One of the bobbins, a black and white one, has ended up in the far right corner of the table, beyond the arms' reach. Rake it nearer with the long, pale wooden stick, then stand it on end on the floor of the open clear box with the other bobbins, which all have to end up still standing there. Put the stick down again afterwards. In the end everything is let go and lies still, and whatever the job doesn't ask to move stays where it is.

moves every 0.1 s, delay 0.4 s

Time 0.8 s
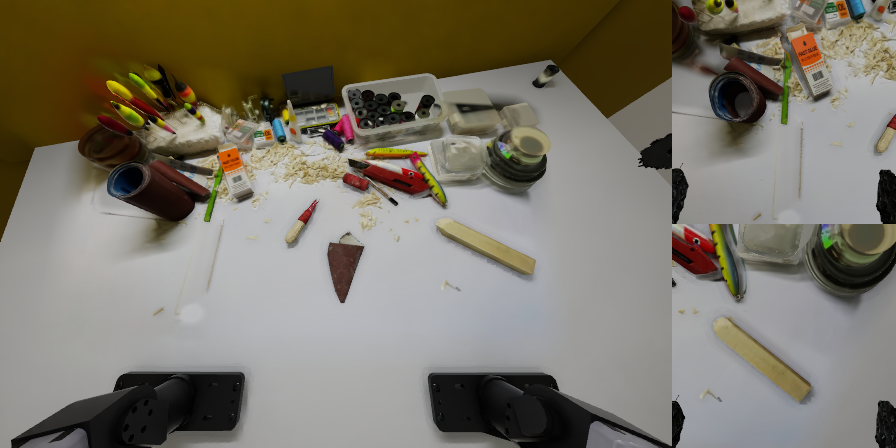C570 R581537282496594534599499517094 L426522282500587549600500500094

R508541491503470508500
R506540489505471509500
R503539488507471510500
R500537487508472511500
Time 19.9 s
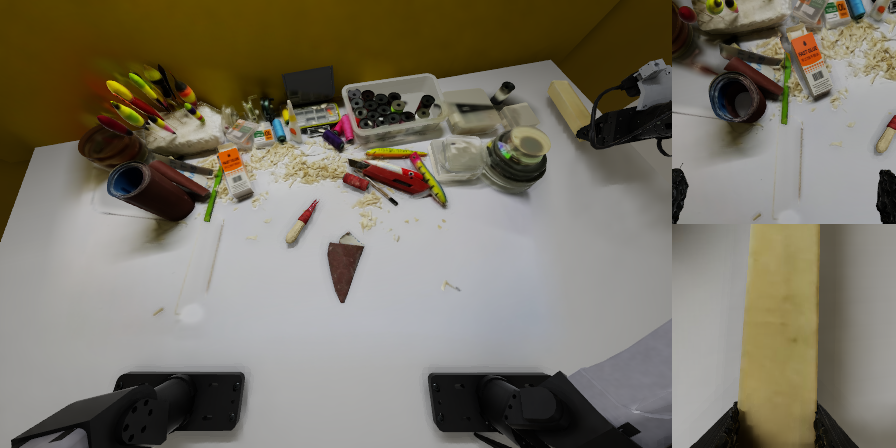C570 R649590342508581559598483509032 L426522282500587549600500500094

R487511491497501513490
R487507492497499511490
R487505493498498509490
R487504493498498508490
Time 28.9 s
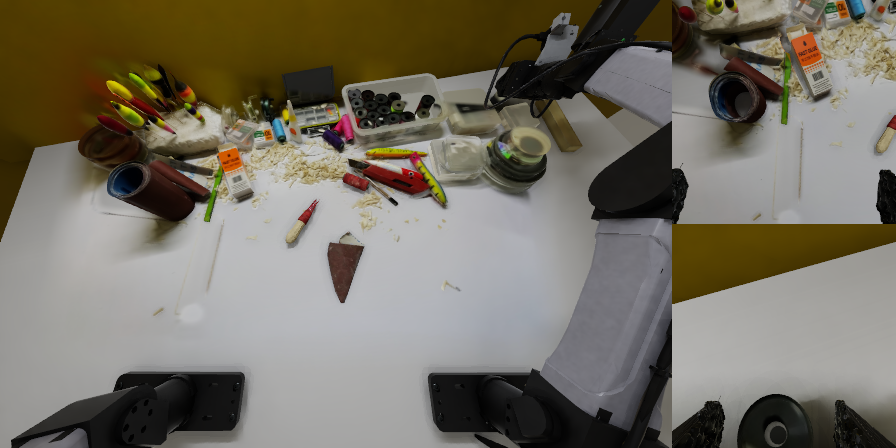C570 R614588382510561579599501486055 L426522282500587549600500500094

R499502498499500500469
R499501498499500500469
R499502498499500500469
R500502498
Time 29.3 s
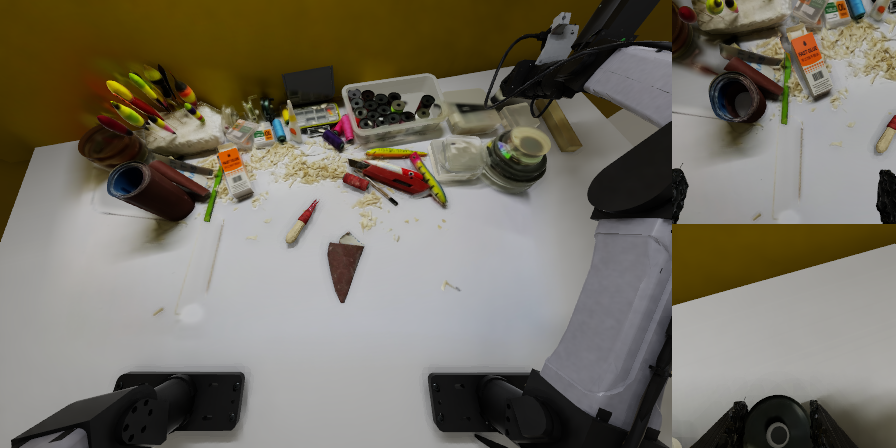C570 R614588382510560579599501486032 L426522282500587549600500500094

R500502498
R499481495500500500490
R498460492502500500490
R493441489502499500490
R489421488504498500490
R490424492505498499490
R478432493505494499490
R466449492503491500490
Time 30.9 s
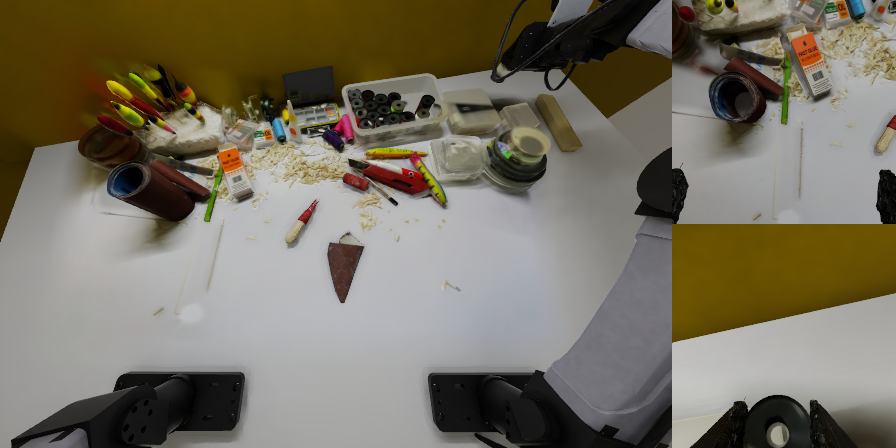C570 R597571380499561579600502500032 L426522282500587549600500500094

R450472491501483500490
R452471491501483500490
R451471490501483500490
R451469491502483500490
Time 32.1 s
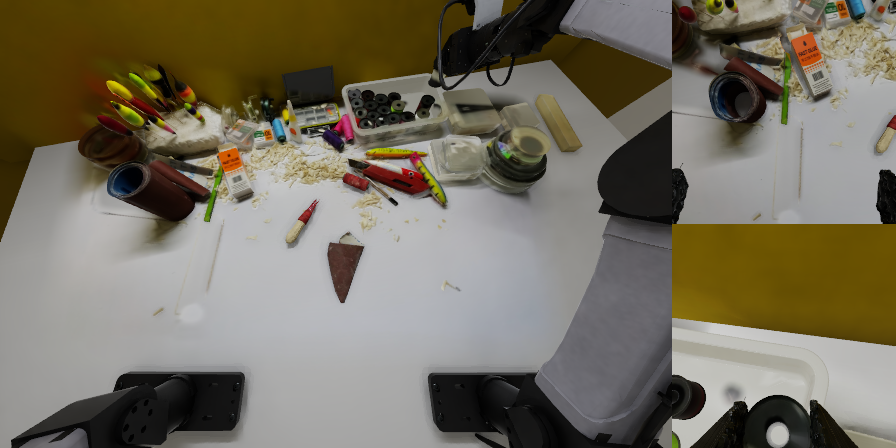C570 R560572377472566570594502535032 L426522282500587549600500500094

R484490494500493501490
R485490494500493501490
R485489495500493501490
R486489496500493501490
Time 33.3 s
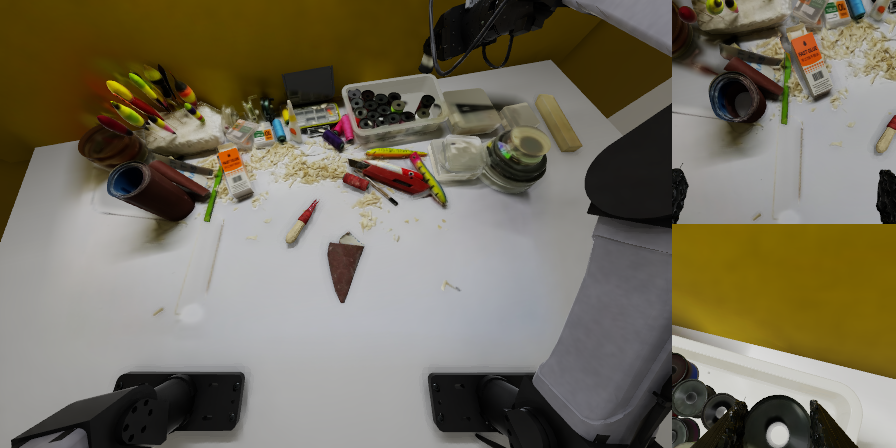C570 R551565377466564569590500544032 L426522282500587549600500500094

R498500499
hold
hold
hold
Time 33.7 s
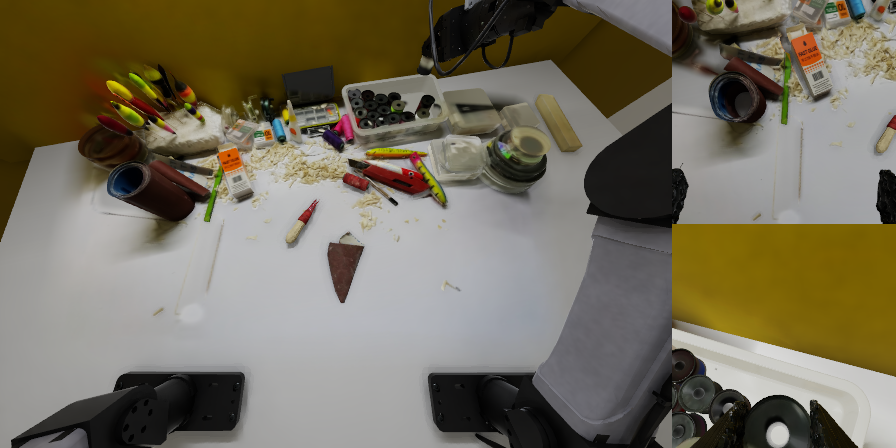C570 R550565376463564567588502547032 L426522282500587549600500500094

hold
R500512507
R501523514501500501490
R501532515
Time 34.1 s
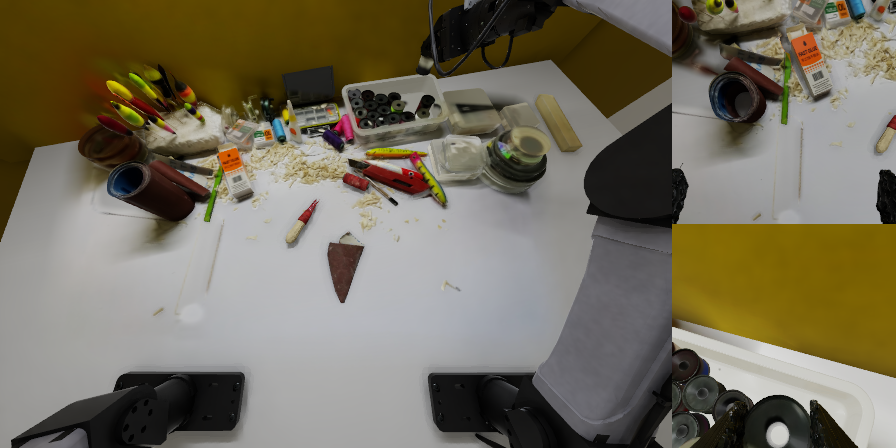C570 R549565376463564567588502548032 L426522282500587549600500500094

R501535513
R501517511503500500490
R501511510505501500490
R501512508504501499490
R501515507504501499490
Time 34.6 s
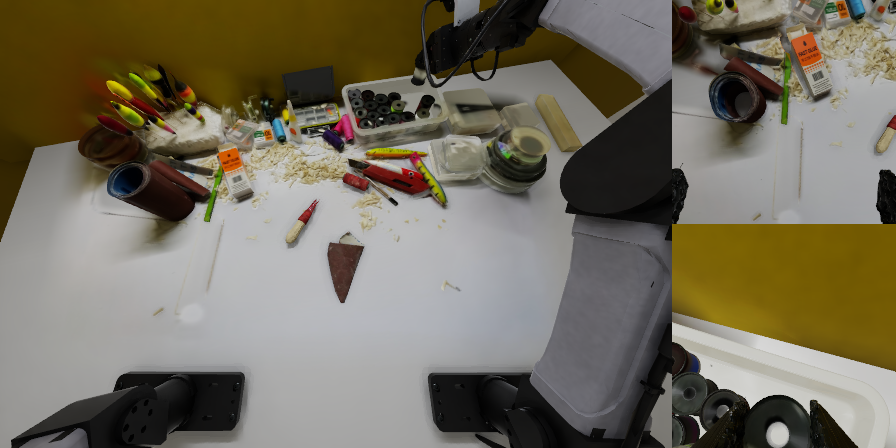C570 R549574378462566565588504548032 L426522282500587549600500500094

R501516506503501499490
R502516506503501499490
R503515506503501499490
R503512506503501499490
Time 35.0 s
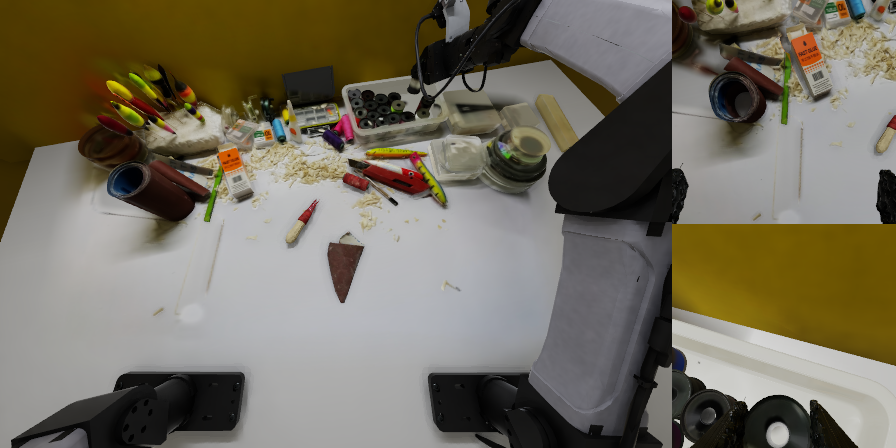C570 R549579379462566565588504548032 L426522282500587549600500500094

R503512505
R503513505
R502514504
R503514504
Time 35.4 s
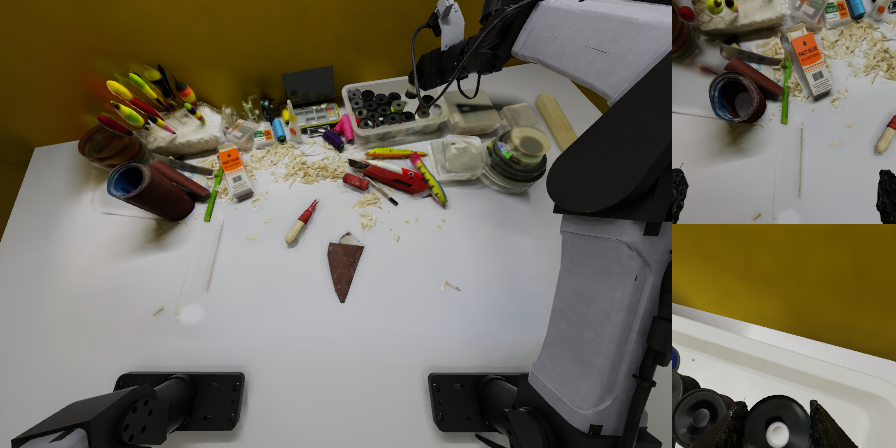C570 R549582379462566565588503548032 L426522282500587549600500500094

R502511504
R503508505
R502506505
R503506504
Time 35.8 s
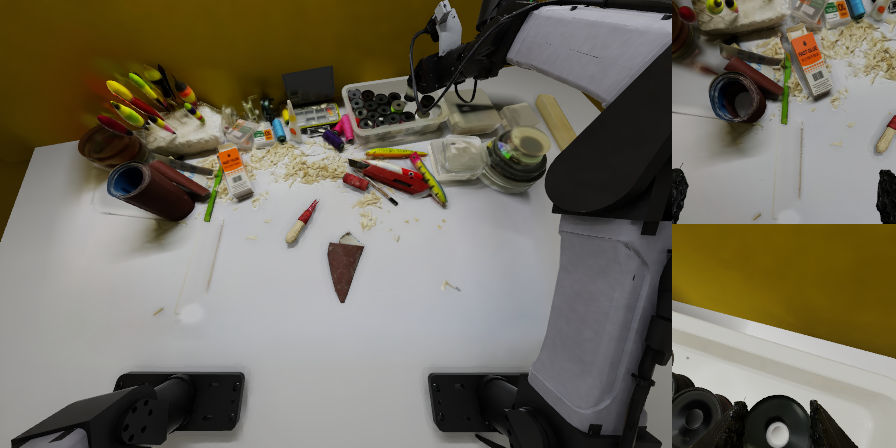C570 R549585379462566565588503548032 L426522282500587549600500500094

R502506504
R502505504
R502505503
R502504503
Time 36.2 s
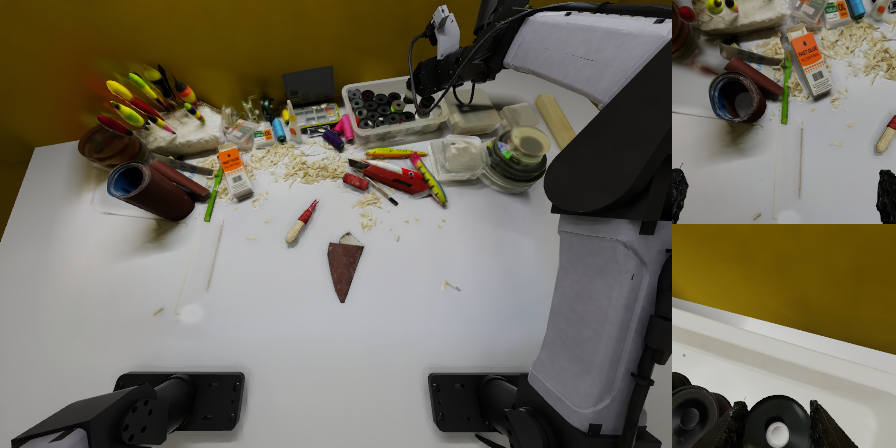C570 R549586379462566565588503548032 L426522282500587549600500500094

R502502502
R502501501
R502500500
R502499500
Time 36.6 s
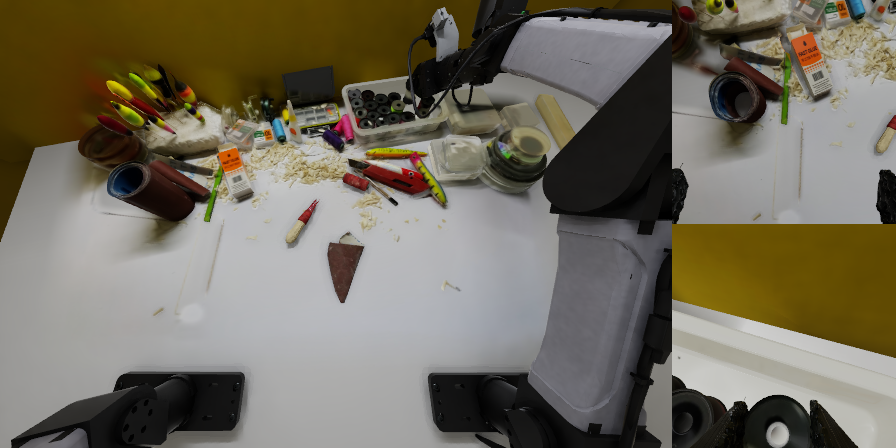C570 R549587380462564566588502548032 L426522282500587549600500500094

hold
R502499500
R502498500
R501498500
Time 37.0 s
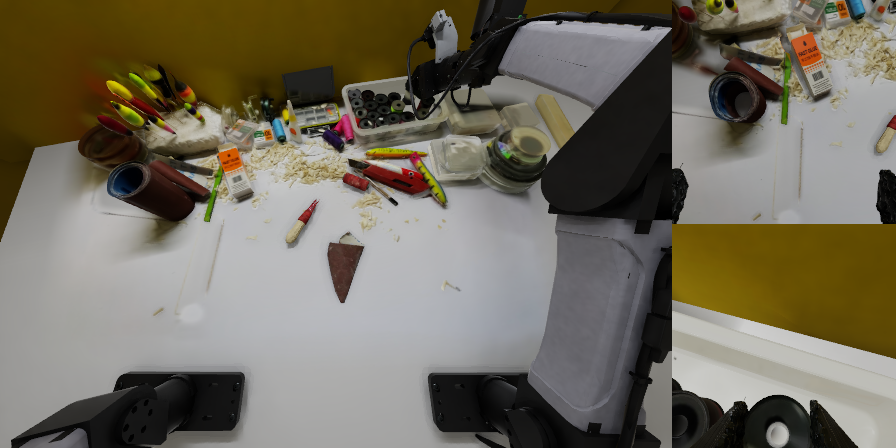C570 R549587380462564566588502548032 L426522282500587549600500500094

hold
hold
hold
R500498500500500501515
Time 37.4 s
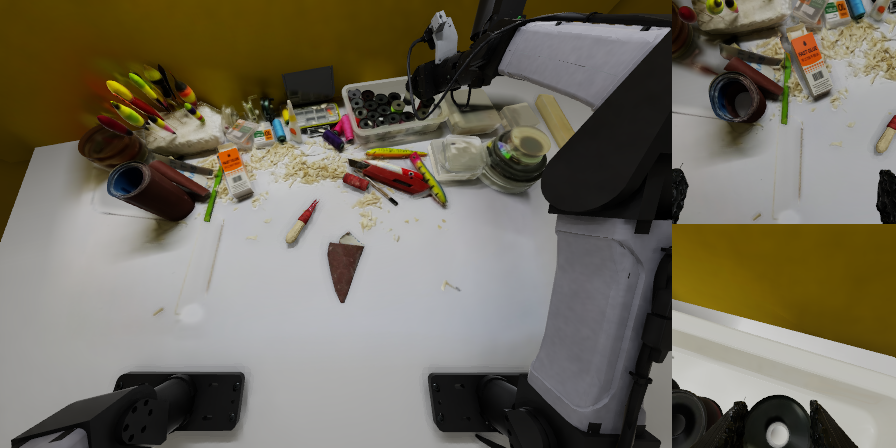C570 R549587380463565567588502548032 L426522282500587549600500500094

R500498500500500501515
R500498500500500501513
hold
hold
hold
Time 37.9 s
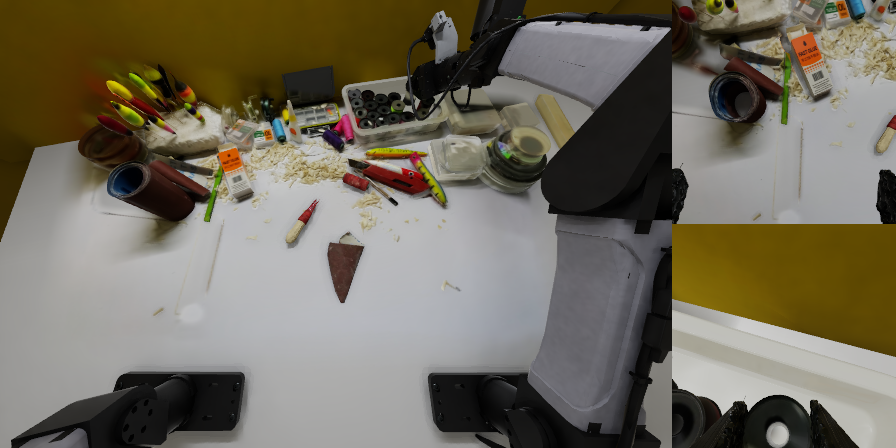C570 R549588380463565567588502547045 L426522282500587549600500500094

R500497500
R500496500
R500483499
R500470498
R500457498
R500445498502500501500
R501441493
R501442485
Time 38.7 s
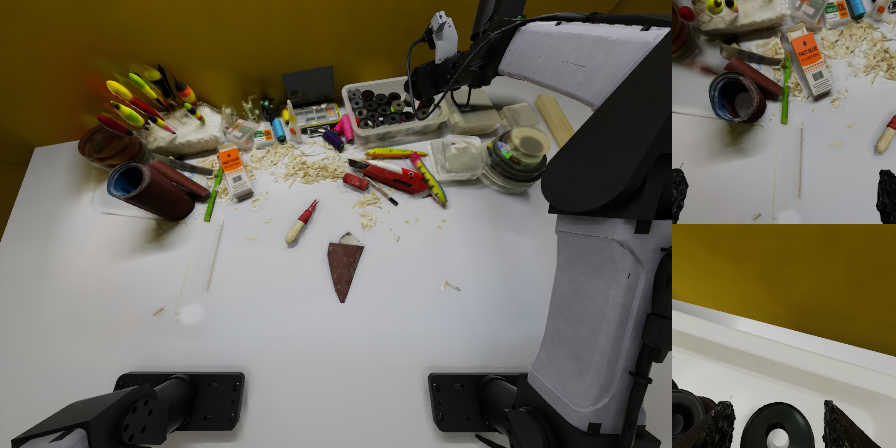C570 R549587380463565566588502547045 L426522282500587549600500500094

R502440479
R502439476
R502442469
R502447464500499500500
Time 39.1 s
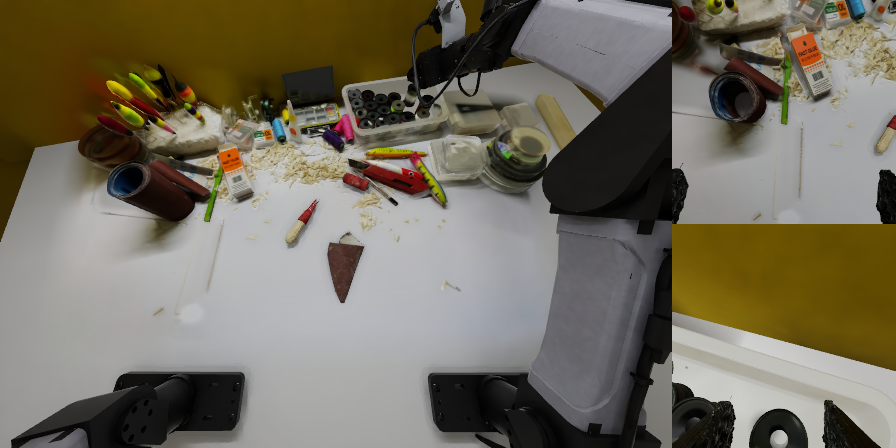C570 R549580379463566566588502547045 L426522282500587549600500500094

R501460473
R501470483
R501482489
R501489489
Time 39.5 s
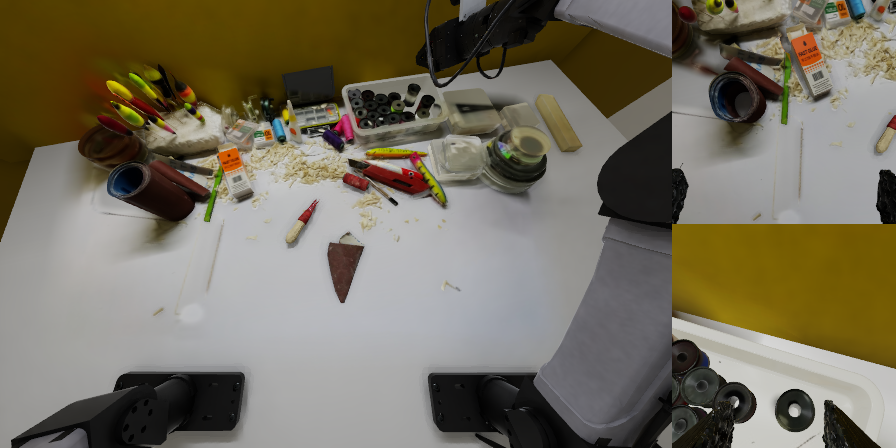C570 R549566372463565566588502547045 L426522282500587549600500500094

R501489490
R501486492
R501484496
R501487498
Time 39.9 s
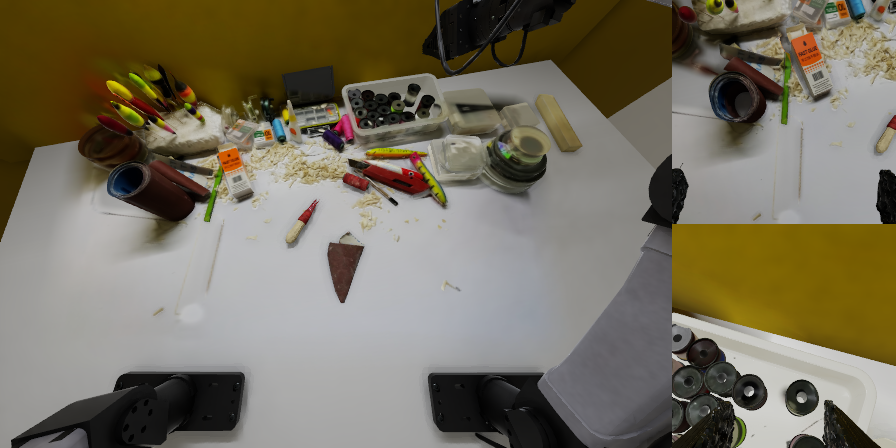C570 R549562370463565567588502547045 L426522282500587549600500500094

R500495499
R499502500
R499505500
R499504500
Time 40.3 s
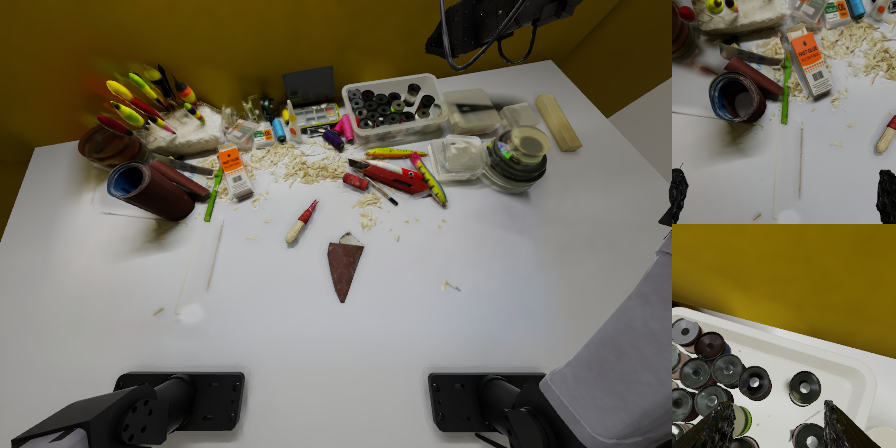C570 R549558368463565566588502548045 L426522282500587549600500500094

R500504501
R500503501
R500503501
R500503501
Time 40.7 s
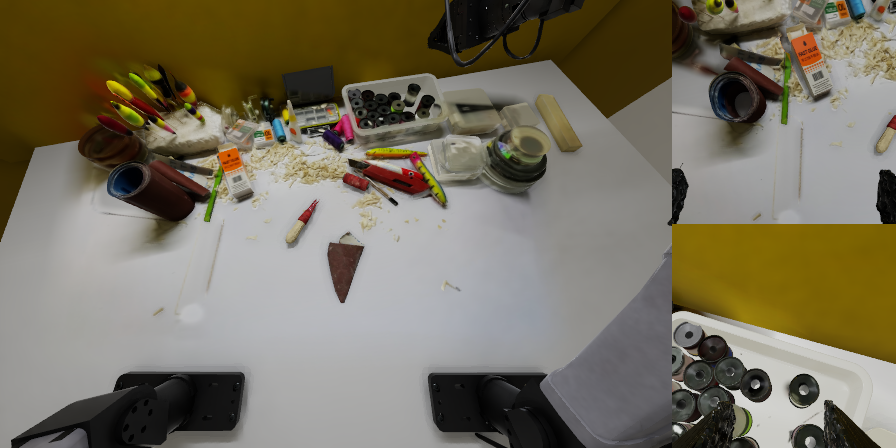C570 R549557368462565566587502548045 L426522282500587549600500500094

R500503501
R500503501
R500503501
R500503501
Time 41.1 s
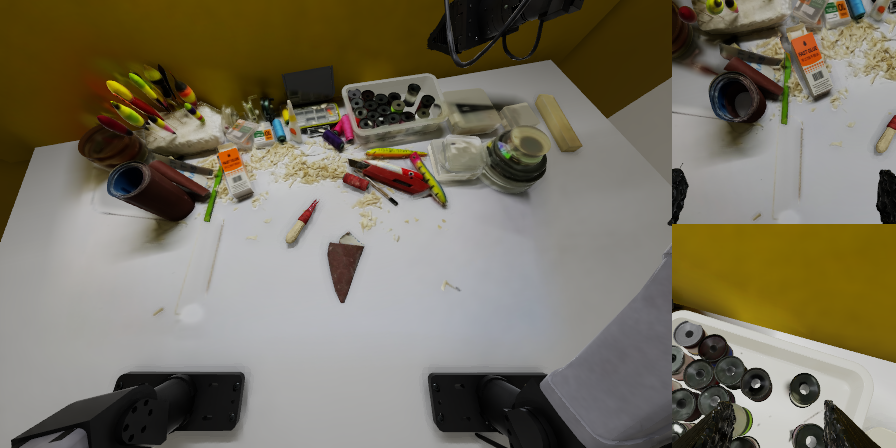C570 R549558368462565566587502548045 L426522282500587549600500500094

R500502501
R500502501
R500502501
R500502501
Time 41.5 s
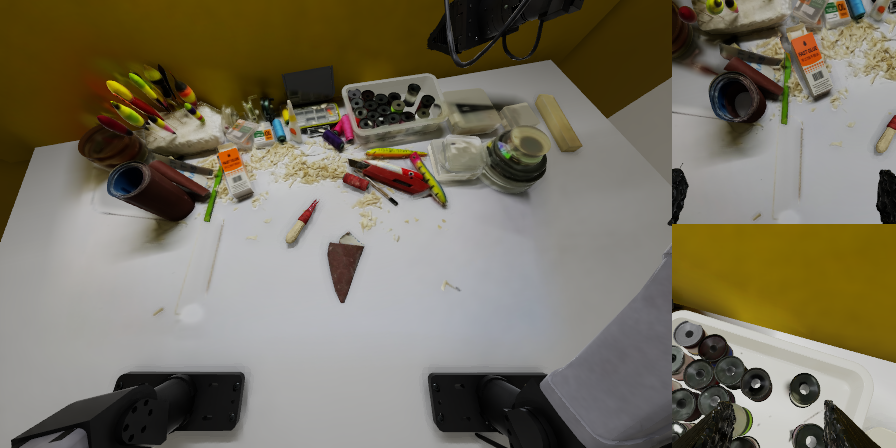C570 R549558368462565566587502548045 L426522282500587549600500500094

R500502501
R500502501
R500502501
R500502501
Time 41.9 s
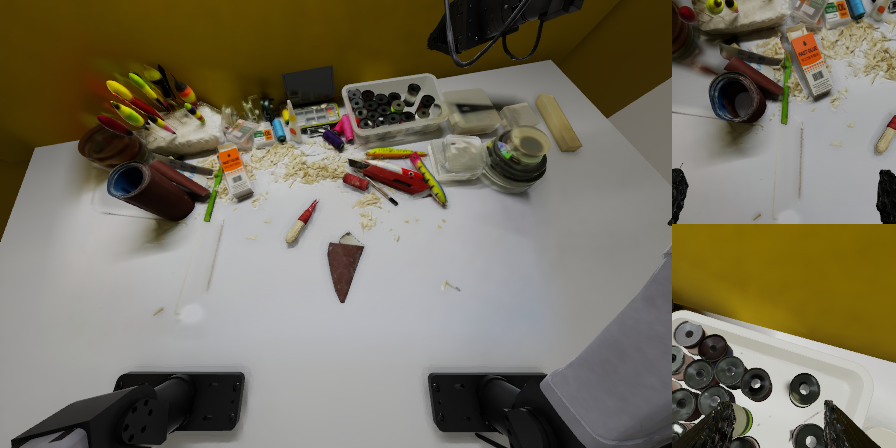C570 R549558368462565566587502548045 L426522282500587549600500500094

R500502501
done
